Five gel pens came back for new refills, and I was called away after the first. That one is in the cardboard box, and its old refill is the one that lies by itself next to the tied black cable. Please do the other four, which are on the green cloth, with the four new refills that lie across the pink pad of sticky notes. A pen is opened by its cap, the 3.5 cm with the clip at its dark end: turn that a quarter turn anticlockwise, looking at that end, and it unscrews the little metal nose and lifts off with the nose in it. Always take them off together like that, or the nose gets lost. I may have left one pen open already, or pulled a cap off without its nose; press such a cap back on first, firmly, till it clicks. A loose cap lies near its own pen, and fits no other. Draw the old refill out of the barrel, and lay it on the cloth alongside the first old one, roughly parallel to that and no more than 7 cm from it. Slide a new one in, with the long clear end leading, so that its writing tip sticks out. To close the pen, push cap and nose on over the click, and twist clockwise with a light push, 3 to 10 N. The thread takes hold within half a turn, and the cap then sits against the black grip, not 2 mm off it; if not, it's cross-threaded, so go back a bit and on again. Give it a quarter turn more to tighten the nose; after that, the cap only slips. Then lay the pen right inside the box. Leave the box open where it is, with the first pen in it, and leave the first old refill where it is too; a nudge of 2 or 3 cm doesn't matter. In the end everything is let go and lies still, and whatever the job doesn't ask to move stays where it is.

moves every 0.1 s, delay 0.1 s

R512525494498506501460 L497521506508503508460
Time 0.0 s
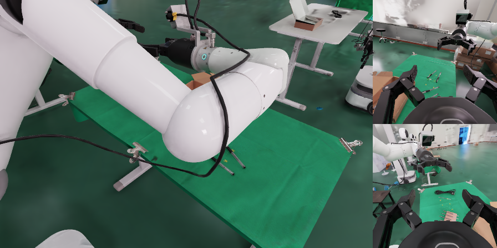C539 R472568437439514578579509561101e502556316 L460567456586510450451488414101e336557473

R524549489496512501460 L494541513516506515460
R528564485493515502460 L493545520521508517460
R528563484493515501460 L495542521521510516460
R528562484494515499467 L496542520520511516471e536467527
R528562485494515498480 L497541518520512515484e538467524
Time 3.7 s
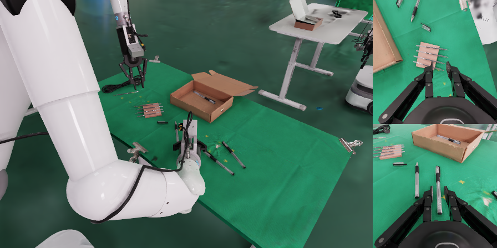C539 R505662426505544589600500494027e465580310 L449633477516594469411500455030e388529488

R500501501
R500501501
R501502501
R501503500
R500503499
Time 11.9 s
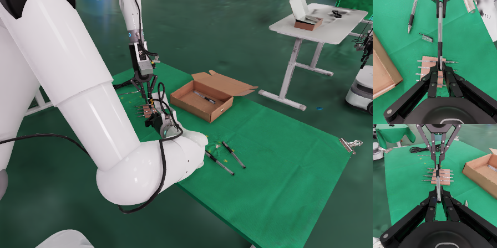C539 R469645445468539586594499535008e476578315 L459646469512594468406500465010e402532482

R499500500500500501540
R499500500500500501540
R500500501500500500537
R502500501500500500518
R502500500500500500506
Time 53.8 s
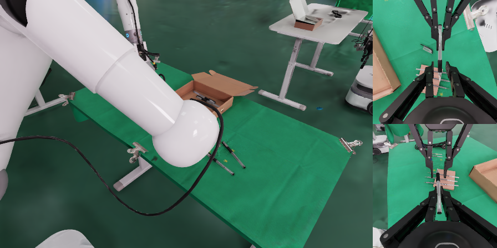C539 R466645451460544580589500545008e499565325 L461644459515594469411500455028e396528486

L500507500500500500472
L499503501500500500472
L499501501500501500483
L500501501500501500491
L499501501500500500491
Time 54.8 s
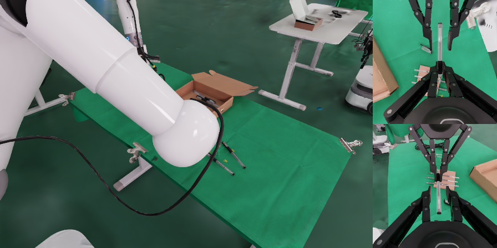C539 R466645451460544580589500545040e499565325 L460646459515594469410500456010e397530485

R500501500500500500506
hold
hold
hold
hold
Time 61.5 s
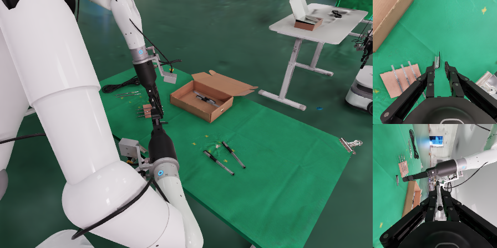C539 R474615412480500598500400500008e469574302 L473654455524596487500487401023e405525482

L497515497505502504500
L499516497504502503500
L499515499e502519495
L498513497e496521499
L498508499499500500477
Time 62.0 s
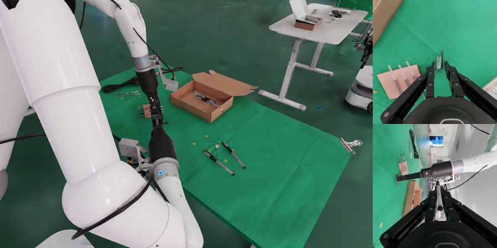C539 R474615412480500598500400500008e469574302 L473661454519598493500493400023e411529478

Re503497497 L496504501499500500477
Re503497497 L500501501500499500487
R502500499 L500501500500500500487
L500500499500501500487
R495503510495499519493 L496478503500506501490
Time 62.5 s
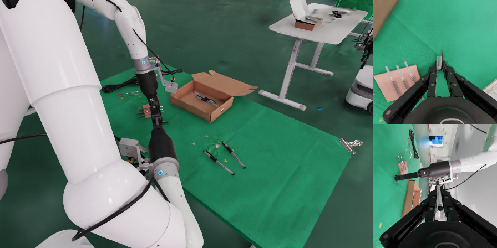C539 R473615412479500598500400499008e470573302 L472662454519598493499493400014e410530478

R492505521491497538493 L493457505501511501490
R490504526491497542493 L489451516502524501490
R492503528491497541493 L482458523503537501490
R490503528490497542493 L477462526502540501490e481486511
R491503528489497542493 L476461525501541500490e481489510
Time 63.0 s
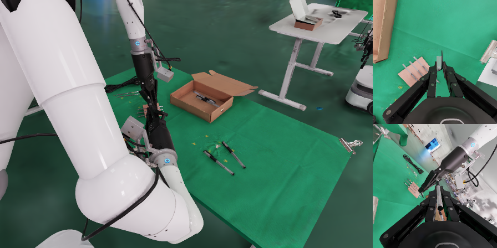C539 R469618422475500597563424516008e473575306 L465645458513599488456495410014e406520482

R490504528488497542493 L474463524501541498490
R490504528488497541493 L474463524500540497490
R492503525489498536493 L480462519500533497490
R493502522491498531493 L485460513500527497490
R495501515495499516493 L494470502500515498490
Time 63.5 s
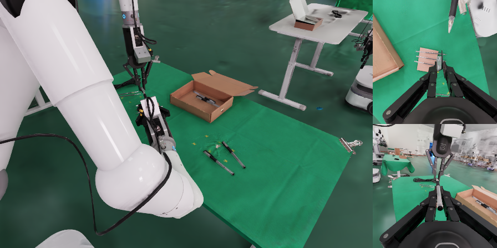C539 R465621435470500595595492530008e477577312 L453627468506598482407498462014e398514486

R496500511499500503493 L501482499
R497499507 L502492497
R497500506 L502496498
R497500504 Le500492499
R498500501 Le500492499
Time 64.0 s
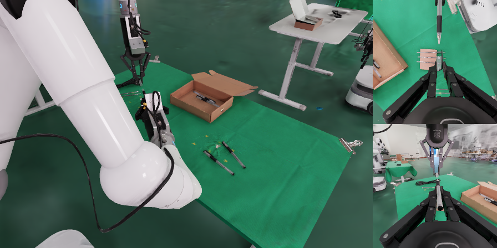C539 R463621440470500595595500530008e478577315 L452621468505598482405499469014e397510486

L501498501
hold
hold
hold
hold
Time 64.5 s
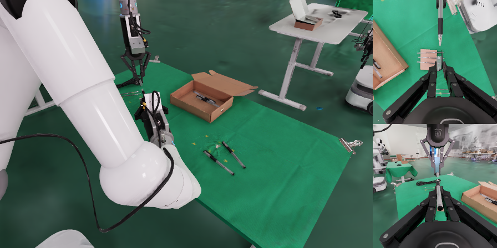C539 R463621440470500595595500530008e478577315 L453620468505598482405500469014e397508486

hold
hold
hold
R500498503
R500496505
R498497513
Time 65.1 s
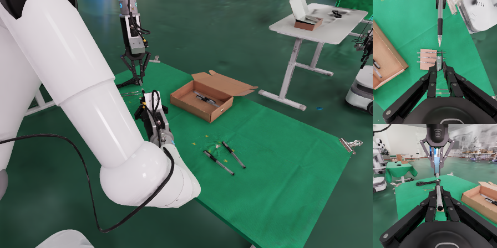C539 R463620441470500595595500530008e478577315 L453620468505598482405500469014e397508486

R495500519
R493499519
R493499514
R495500511
R495501510
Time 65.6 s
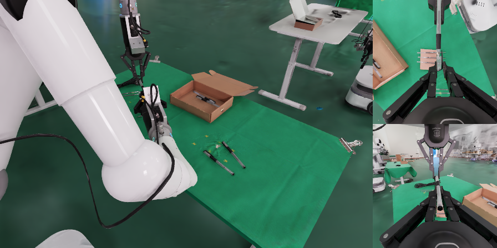C539 R461620448470500595595500530008e478579317 L453620468505598482405500469014e397508486

R496501510
R496501510
R497501509 L501500498
R497500509 L501500495
R497500508 L502499493
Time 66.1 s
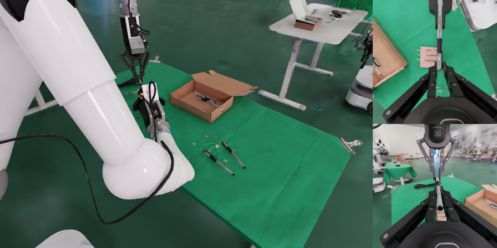C539 R460620452470500595595500530008e478580319 L452621470505599484405500469014e397508486

R498500506 L502499492
R498500504 L502499492
R499500503 L502499491
R499500503 L503499490
R499500503 L503499490
R499500502 L503499490
R499500502 L503499490
R499499502 L503499490
R499499502 L503499490
R498500503 L503499490
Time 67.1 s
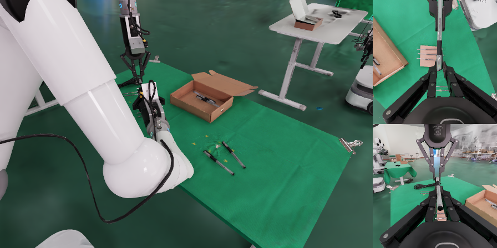C539 R459620453470501595595500530008e478580320 L452621471505599484405500469014e397508486

R498500504 L503499490
R498500504 L503499490
R499499503 L503499490
R499499503 L503499490
R499500502 L503498490
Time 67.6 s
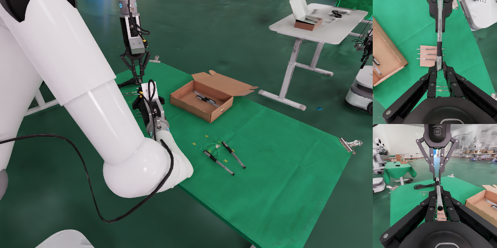C539 R459620454470501595595500530008e477580320 L452621471505599484405500469014e397508486

R499500502 L503498490
R499499502 L503499490
R499499502 L503499491
L503499491
R500500496508500477493 L503499490
R501500491515499454493 L503499490
R500500491517499448493 L502499492
R500501493517500447493 L501500496
R498502496517500447493
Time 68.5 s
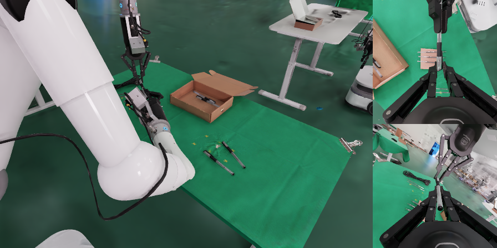C539 R460619452469500595573436524008e475581319 L453620468505598482405500469014e398508485

R498503498517499447493
R498503500517499448493
R498503500517499448493
R500502494510500471493
R502501489502500494493e494501497
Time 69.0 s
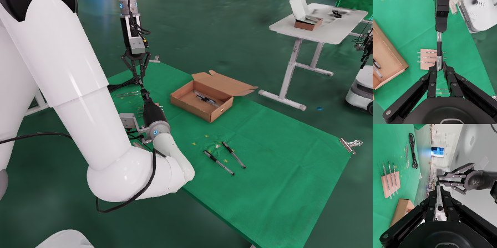C539 R459620450469501595489401497008e470583319 L453620468505598482405500469014e398508485

R506501479499500504493
R508502471498500506493 L499500504
R510502463497500507493 L499500503
R512501460497500508493
R510501465498500506493
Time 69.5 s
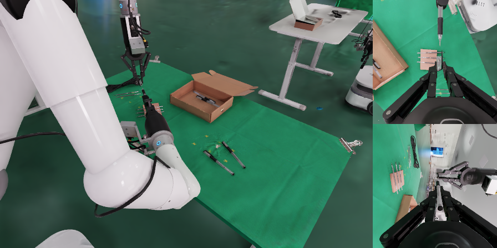C539 R463620438469501595495400499008e470582316 L453621468505598482405500469014e398508485

R508501474499500505493
R504500487
R501499496
R499498500
hold
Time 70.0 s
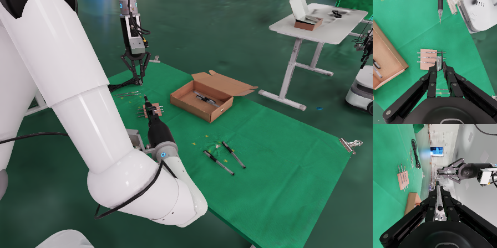C539 R466621429469500595500400500008e472580314 L453620468505598482405500469014e397509486

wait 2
L484523508498497500490
L469546517497493500490
L455561524498490502490
L456561523499490501490
L459559520500491500490
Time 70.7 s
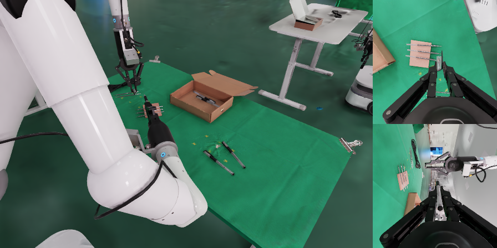C539 R465620429469500595500400500008e472580314 L442637475507598481408499461014e387518490

L460559519501491500490
L472548511501494501490
L484537504
L497523500
L499515499
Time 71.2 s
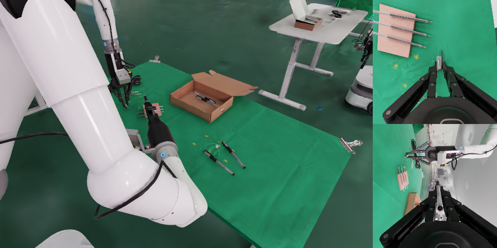C539 R465620429469500595501400500008e472580314 L429660482509598483412500452014e376530491

L500508498500500500514
L500504499500500500511
L500501500500500500509
hold
hold
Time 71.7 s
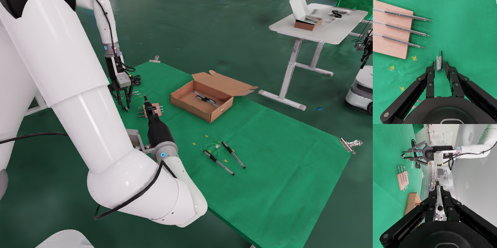C539 R465620429469500595501400500008e472580314 L429662481509598483412500452024e376532490

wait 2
L503479498500501500500
L506458496501502501500
Re505497499 L521448493503505501500
Re505497498 L532449489504508502500e534473497
R502501500 L538450483505510503491e545473492
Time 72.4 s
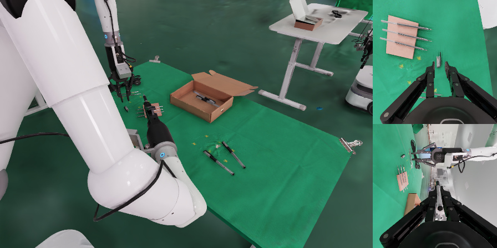C539 R465620429468500595501400500008e473580314 L434645478505599484410497456024e382522490

L538451482507510503491
R494500517 L537453483509510502494
R489500534 L537453482509509501500
R485498543501500500493 L527464487508507500500
R483499544 L519475491506505499500
